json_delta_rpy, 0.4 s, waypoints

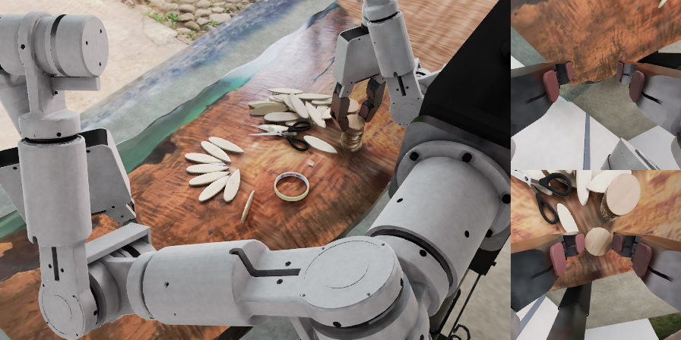R 351 -307 75, 0 0 -100, -45 -90 0, 55. L 443 426 235, -6 -5 -100, -66 -74 8, 102. Camera -55 689 1021, 40 -55 -74, -81 -59 0

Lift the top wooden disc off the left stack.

{"right": {"position": {"x": 1.3, "y": -0.2, "z": 9.5}, "rotation": {"roll": 0.0, "pitch": -0.2, "yaw": 0.1}, "grip": 0.53}, "left": {"rotation": {"roll": -0.1, "pitch": -0.1, "yaw": 0.0}}}
